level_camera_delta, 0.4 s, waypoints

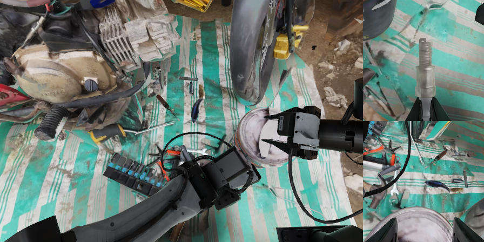R 209 389 143, -67 67 33, 9 -37 92, 50. L 147 556 22, 53 84 -6, 33 -27 -90, 10. Camera 715, 1 92 39, 100 -1 0

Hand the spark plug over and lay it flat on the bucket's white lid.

R541510463510484500508 L517442503490508486490
